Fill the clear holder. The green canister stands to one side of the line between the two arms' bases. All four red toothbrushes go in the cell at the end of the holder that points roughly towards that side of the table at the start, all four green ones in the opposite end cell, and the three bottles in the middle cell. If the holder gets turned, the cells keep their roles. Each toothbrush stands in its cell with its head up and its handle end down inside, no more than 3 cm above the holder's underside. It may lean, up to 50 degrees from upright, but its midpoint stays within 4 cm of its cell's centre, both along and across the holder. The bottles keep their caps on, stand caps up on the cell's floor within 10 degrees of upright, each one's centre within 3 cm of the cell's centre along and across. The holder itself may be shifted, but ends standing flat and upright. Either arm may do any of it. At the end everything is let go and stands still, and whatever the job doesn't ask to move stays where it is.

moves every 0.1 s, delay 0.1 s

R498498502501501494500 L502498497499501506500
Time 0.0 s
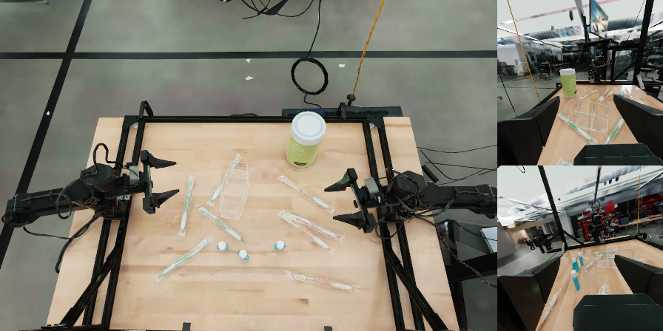C566 R551704317401500487487519597080 L445703337598499518518504402080

R497495504502502488500 L504496494498503511500
R495489507505504477500 L506491489496506522500
R492489509507504468500 L508488485494507531500
R491485511509503463500 L509483481494508537500
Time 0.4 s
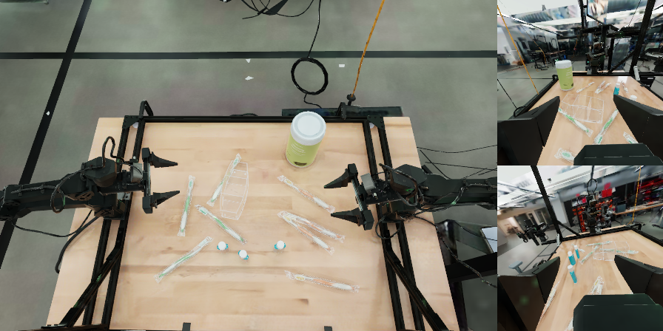C566 R549700320405529493497516599080 L447700333596527511510503401080

R492486512509503460500 L510485481495508540500
R493485512509502463500 L508486483496507537500
R495487511508501466500 L507487483497506534500
R496492507505500475500 L505492488498504524500
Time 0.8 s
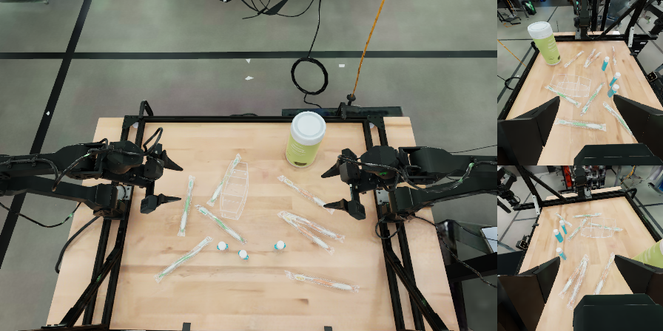C566 R545696324428570500505505600080 L451695327573569501500502400080

R498493504504499485500 L503493492499503515500
R499498502502499493500 L501498497500501507500
hold
hold
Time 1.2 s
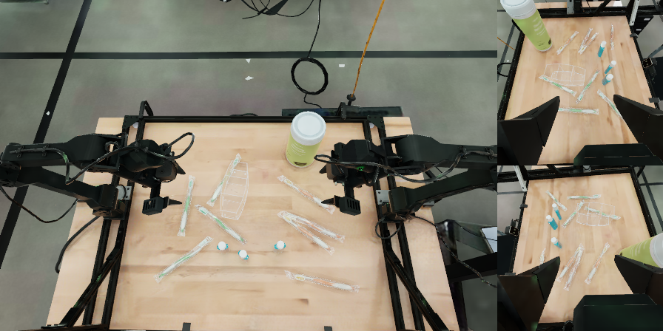C566 R544694325444583502504500600080 L452693324558581498497500400080

hold
hold
L510511504501501505480
L521520508502502510480
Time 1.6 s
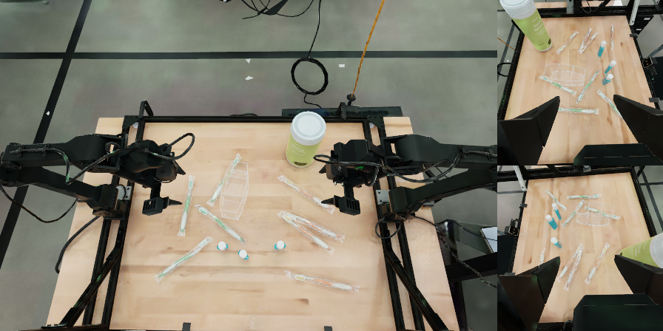C566 R544694325444583502504500600080 L452694324557582499497501400076

L533530513503504515465
L540536516503506517475
L543539517502507518475
L544537516501508518487
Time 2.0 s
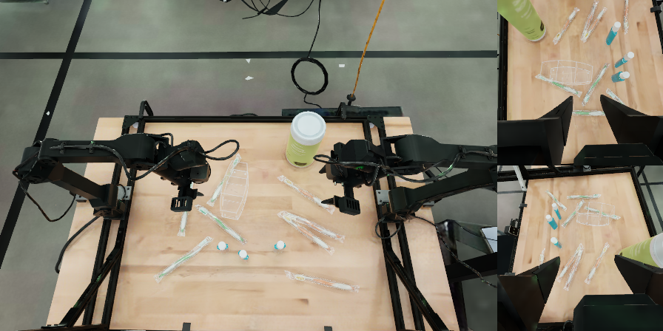C566 R544694325444583502504500600080 L466707330538592499491503400037

L537530514500507515492
L529523511500506511500
L515511505500504506500
L505503501
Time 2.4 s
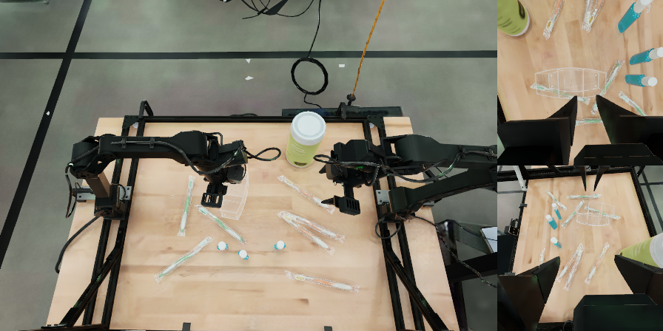C566 R544694325444583502504500600080 L480719335519598497481501402027

hold
hold
hold
L502509499
L503518500
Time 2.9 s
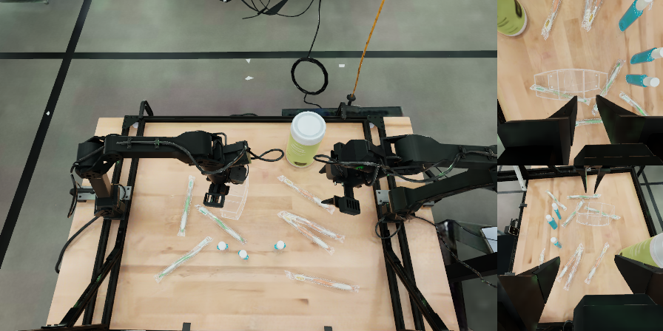C566 R544694325444583502504500600080 L480719335519598497481501402027

L504531499
L505538499
L504538500
L503533499
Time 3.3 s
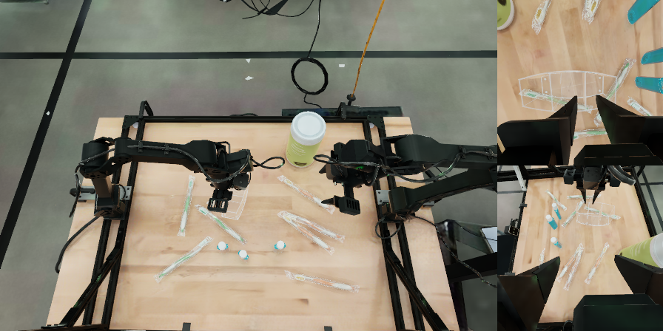C566 R544694325444583502504500600080 L481732334519598497481501402027

L502527499
L502523500
L501512500500500501473
L500504500500500501473
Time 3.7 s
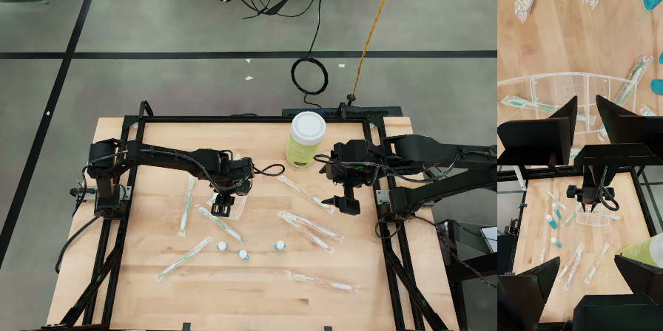C566 R544694325444583502504500600080 L482742334518598497480501402021

L500499500500500500485
hold
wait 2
L510499494
L521499489
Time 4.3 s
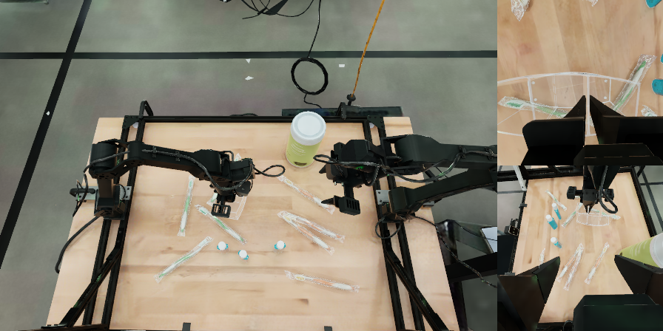C566 R544694325444583502504500600080 L483742334518598497480501402003

L528498484
L529498483500501500498
L529498482
L530498482
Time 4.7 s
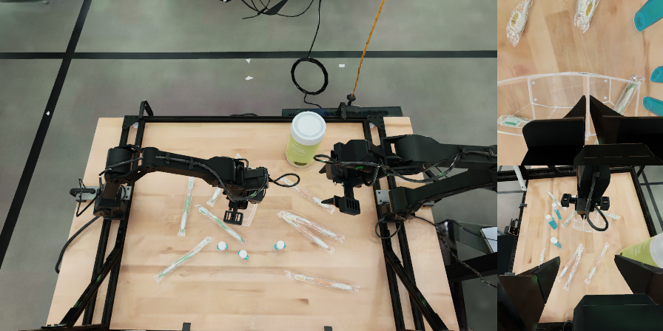C566 R544694325444583502504500600080 L494742326518598497479500402003

L528498483500499499498
L526499485
L515499492
L505499498
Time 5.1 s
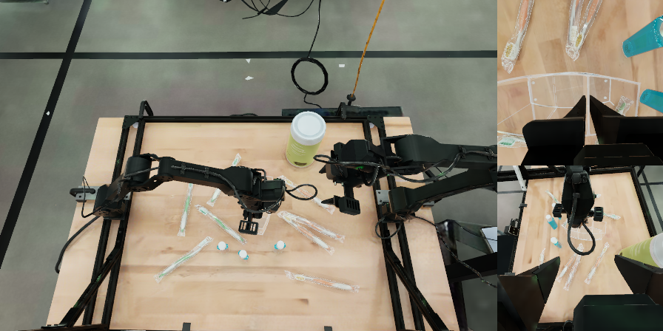C566 R544694325444583502504500600080 L503742321518598497480501402003

L500500500500499500524
L500500500500500500524
L500500500500500500518
hold
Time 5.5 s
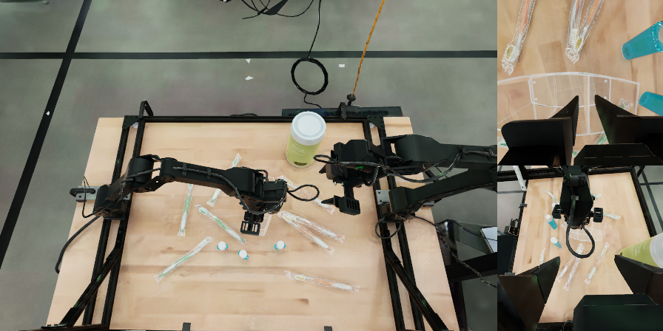C566 R544694325444583502504500600080 L504742321518598497480501402024

L499489500
L498478501
L496471497500503499500
L492471495499506499500
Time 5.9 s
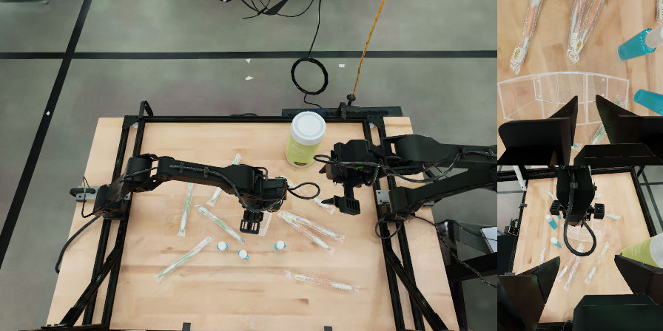C566 R544694325444583502504500600080 L503736321518598497480501402025

R492510489500495498488 L480478485497517498507
R483521477501489496488 L469485474496526497507
R474532464501483494479 L460487465494536494511
R469538458502481492486 L455486461493541492508
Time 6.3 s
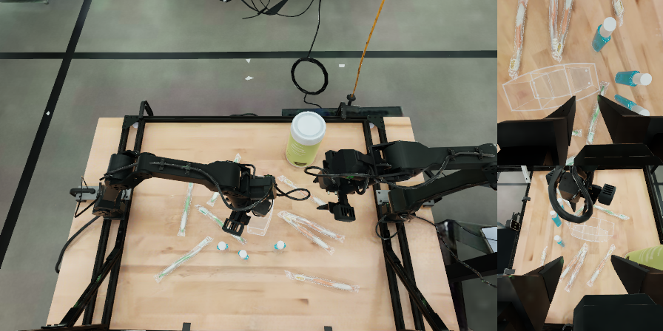C566 R540700319447585498495499600066 L494728314520597488455498411033

R468540455502481492485 L455486462494541491511
R467539456502482492492 L458487465494538491507
R472532464502486494495 L470490474495527493507
R477525470502489495500 L480493483497518495500
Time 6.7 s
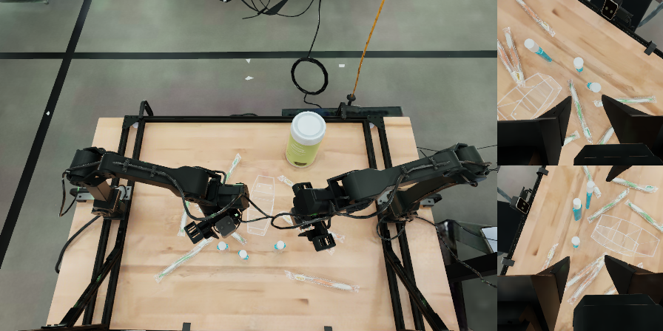C566 R527716302459590488469499595049 L477722300519593468415499447045

R488513484501494498500 L491497493499508497500
R496504495 L497499498500503499500
hold
hold
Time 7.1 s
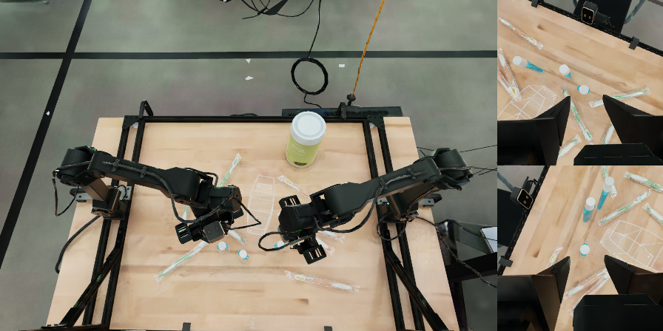C566 R522721297463592486463499593049 L473720297518592464410501457047

hold
hold
R498510498501502499500 L501511498499501500500
R495520498501504499500 L502521496499502500500
R493529497500505499500 L502530494500502500500
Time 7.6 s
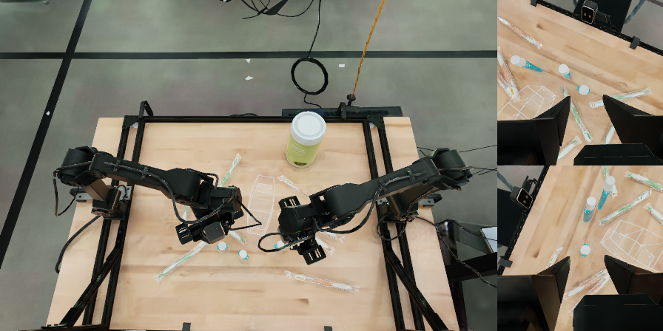C566 R522723296463592487463499593049 L474723297518591464410501457047

R492532498500504500500 L503531493500503500500
R493529497 L503528494
R494525498 L503523495
R497514499500501500460 L502513497500500500460
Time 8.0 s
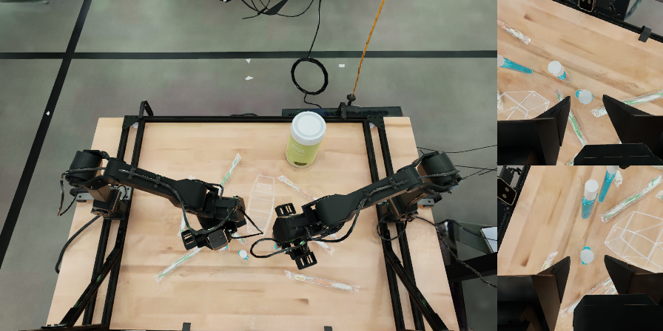C566 R519735295463592489468499595049 L475734294517591463408501460047

R499505500500501500460 L501504499500500500460
R500500500500501500464 L500500500500500500464
R500500500500500500479 L500500500500500499478
R500500500500500500479 L500499500500500499478
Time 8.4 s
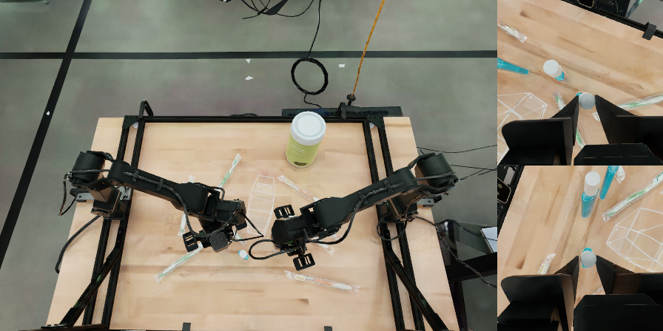C566 R519737295463592489468499595022 L475737294517591463408501461022

R500500500500500500479 L500499500500500500478
R499485501 L500486501500498500490
R500470501 L499474503500497500490
R496451508500503500490 L499469515501485501490
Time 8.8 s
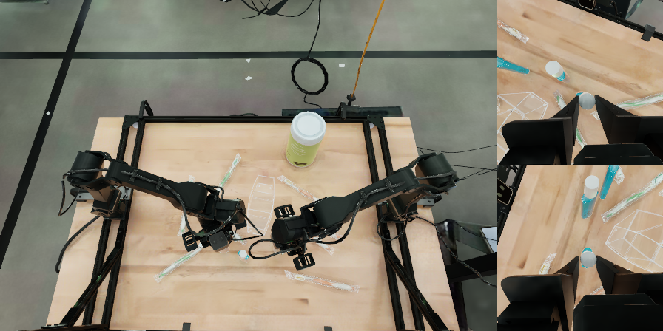C566 R519734295463592489469499595022 L475734294517591463409501459022

R494440516500505500490 L498472527502474503490
R491445526500508500490 L497475537503462503490
R489457531500509501490 L496477543503457502490
R484477544500513500490 L496479545501454501490
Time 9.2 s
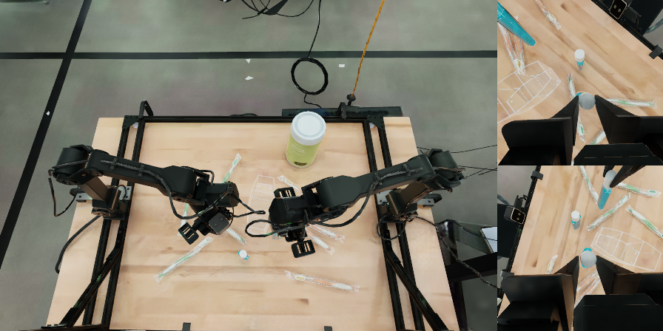C566 R516713303462592492476499597022 L474722305527593475431500427022

R480491554500515500490 L496480545500454499490
R481504550500514500490 L496481541499456497490
R484508541500512500490 L496481540499458496490
R491506522500506500490 L497487529499470497490
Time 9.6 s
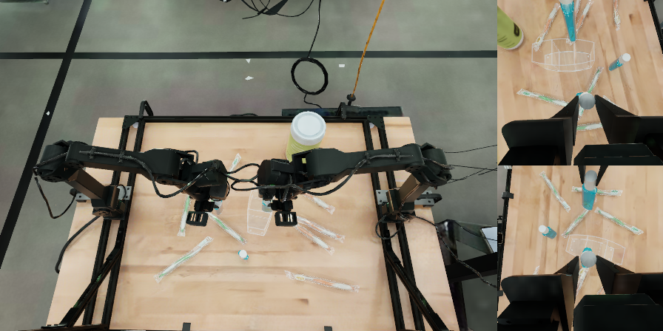C566 R509710322461592500495498600022 L473714322538592496487501401022

R496502507 L498491519499480497490
L499496508500492499490
L499498503
hold
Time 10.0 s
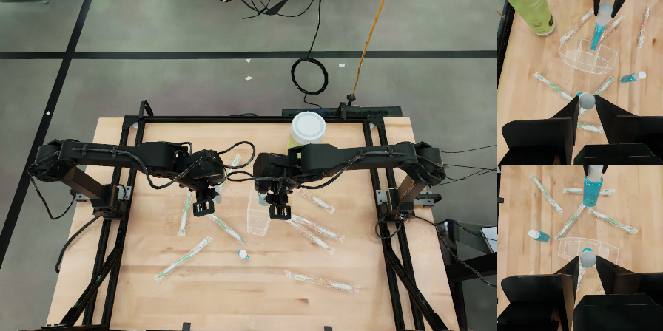C566 R508711326461592501499498600022 L473711329540591505512500401022

hold
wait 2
R500508499499504500490
R501518499499508500490
R501532499500506500490
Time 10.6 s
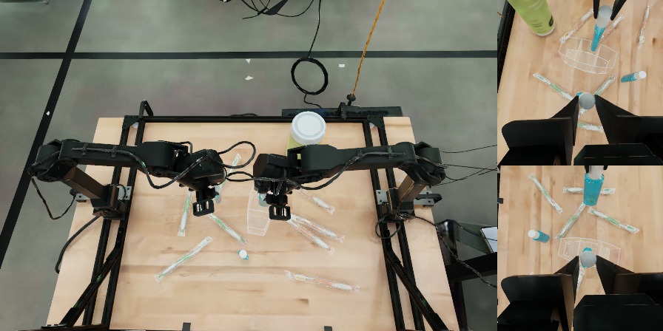C566 R508713326461592502502499600022 L473711329540591505512500401022

R500540500
R500542500
R500540500
R500528500
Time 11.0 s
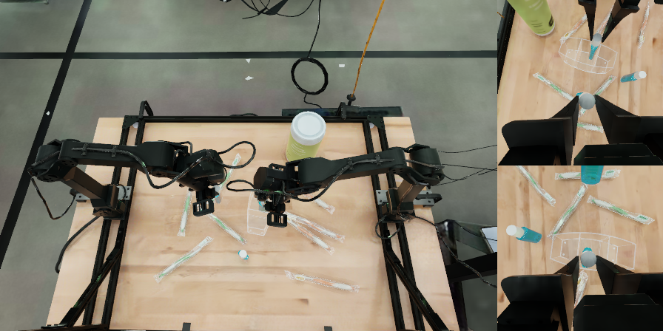C566 R508728325461592503506499600022 L473711329540591505512500401022

R500519500
R499507501
R500503500
R500500500500500500514
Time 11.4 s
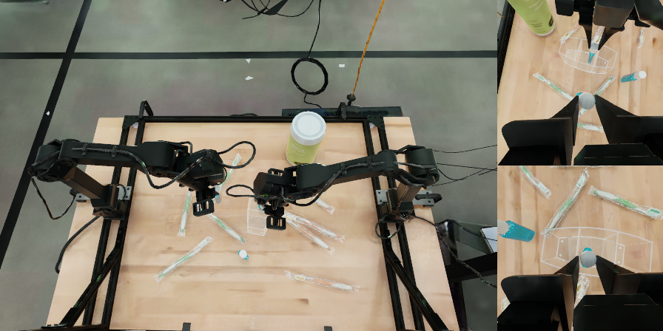C566 R508735325461592503506499600022 L473711329540591505512500401022

R500500500500500500507
R500500500500500500505
hold
R503488500
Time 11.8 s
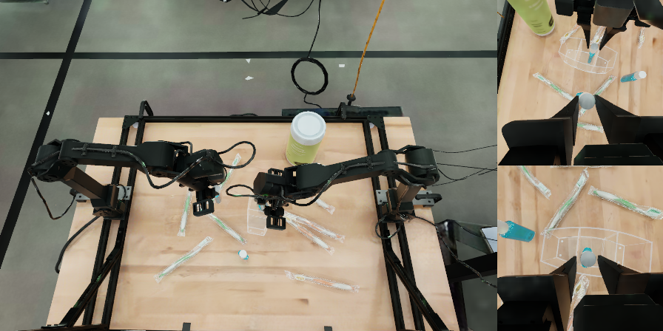C566 R508735325461592503506499600029 L473711329540591505512500401022

R505476499
R508471489504500505500 L514499501
R511475480507501510500 L529498501
R516475463509501520509 L546496502500501499490
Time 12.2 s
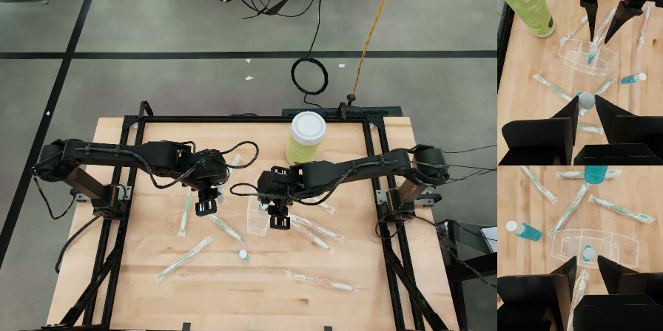C566 R510726323457590506505496600029 L476711329540591505512500401022

R519471452510501528509 L555495502
R521470444505502533508 L549499502
R522468443499502535500 L539504501500501499490
R519473452494502529500 L524518500
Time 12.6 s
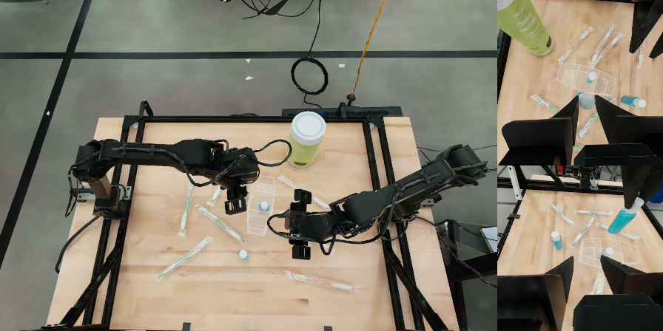C566 R517714303426566515510488599038 L496710330541591505511501401022

R516478461492502523500 L514527500
R508489481495502512500 L506535501
R503495494499501504500 L502537500
R500500502 L501534500
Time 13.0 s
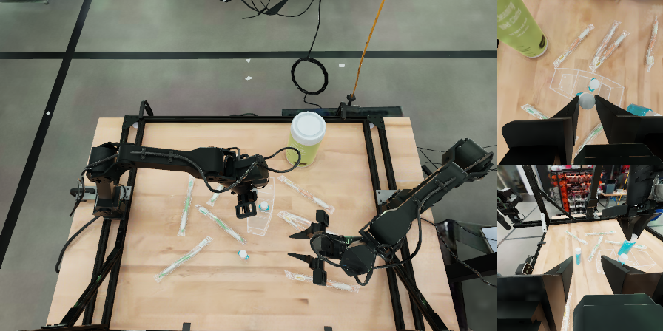C566 R522706290411544514514498599039 L501722330541591505510501401022

L501531500
L500522500
L500515500
L501505499
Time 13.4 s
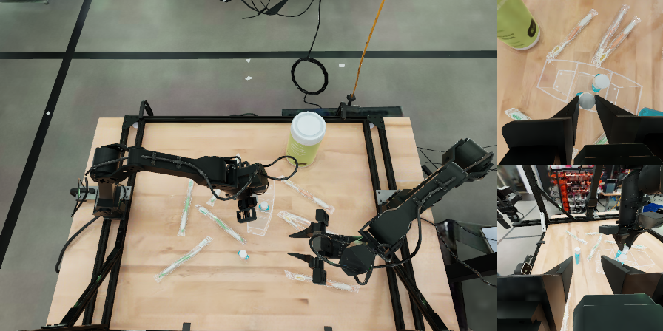C566 R522706290412545514514498599039 L501733330541591505510501401022

L500502499
L500500500500501500514
L500500500500500500506
L501499500500500500505
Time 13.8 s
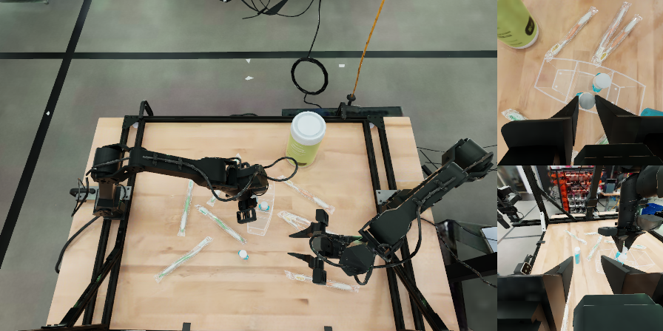C566 R522706290412545514514498599039 L501734330541591505510501400026

hold
L498488500
L495478500
L491480506497495503500
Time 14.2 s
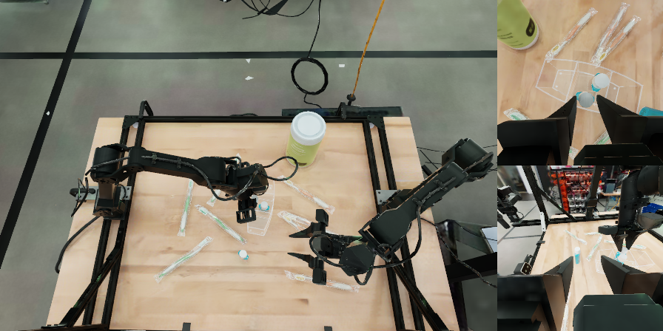C566 R522706290412545514514498599039 L500731329541591504509501400029

L488488512495490506500
L478503524491479513500
L471511534488471518500
L467516540486465521504
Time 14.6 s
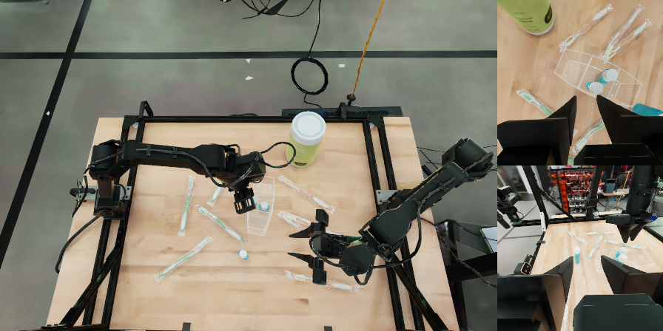C566 R522706290412545514514498599039 L494728336529596504529495405029

L467517540485463521500
L468515537487463519505
L470514536488465519500
L479510525491474514500
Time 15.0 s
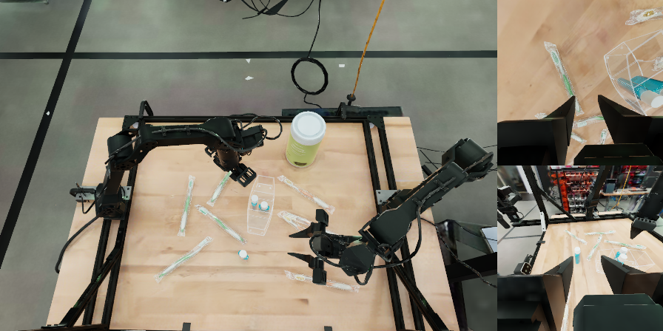C566 R522706290412545514514498599039 L481734353502600493574494433033

L486507516494483509500
L494503507498493504500
L498501502
hold
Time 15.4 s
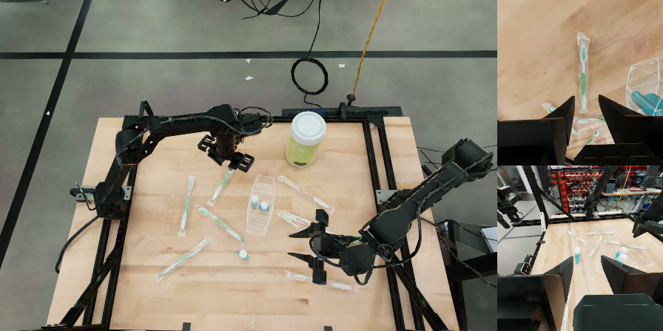C566 R522706290412545514514498599039 L477737359493599486587499450034

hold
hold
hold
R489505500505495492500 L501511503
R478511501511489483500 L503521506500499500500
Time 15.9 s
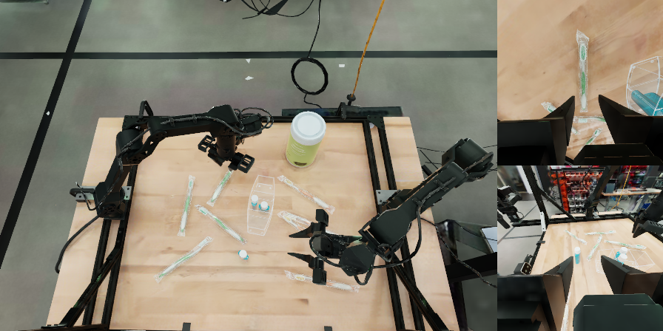C566 R521707290412546514514497599039 L477737358492599486586500450034

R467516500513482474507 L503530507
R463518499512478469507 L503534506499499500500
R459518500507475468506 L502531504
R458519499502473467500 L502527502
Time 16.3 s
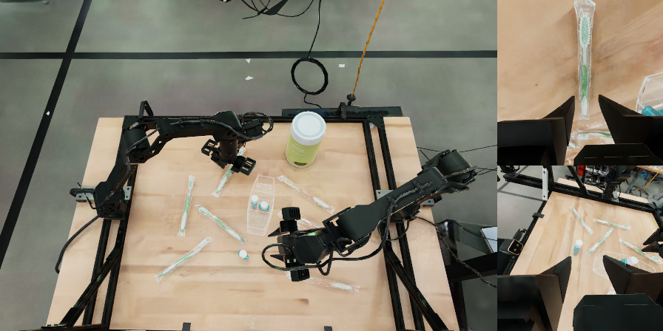C566 R508713290432574503484482597045 L478749361492599486587500451034

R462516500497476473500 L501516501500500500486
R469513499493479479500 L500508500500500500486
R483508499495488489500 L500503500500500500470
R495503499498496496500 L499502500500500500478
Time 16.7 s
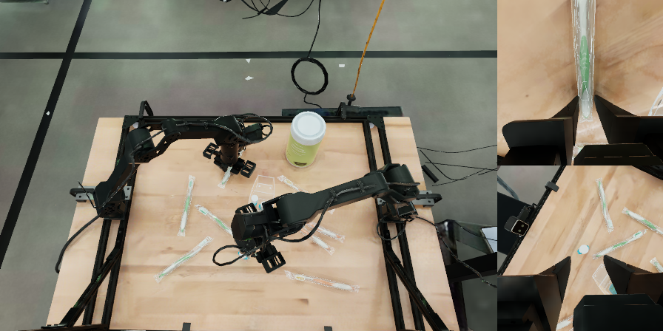C566 R494720291464592482452498587047 L478755361492599485587500451017

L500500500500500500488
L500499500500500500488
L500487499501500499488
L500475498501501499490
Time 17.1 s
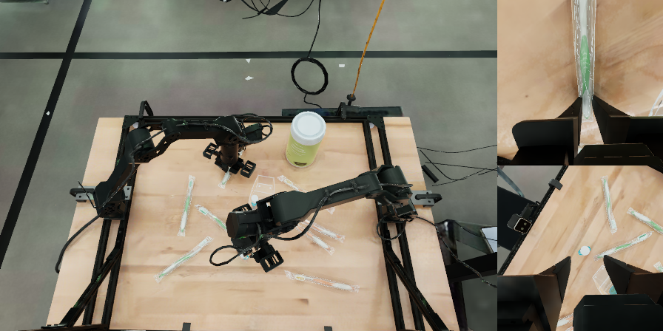C566 R493720290466592481450499587047 L478754361493599486587499451013

L499462491509510490490
L496456483516518483490
L498456477521523477490
L498458475523524475490
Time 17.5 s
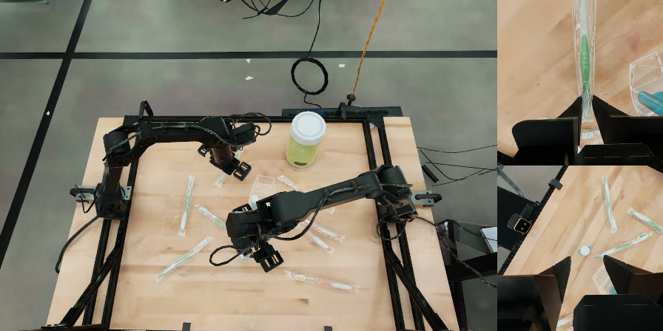C566 R493721290466592481450499587047 L477739356507600500577494437013

L497459473524524474490
L496457472524523473490
L497457473522520473490
L497458473521518473490
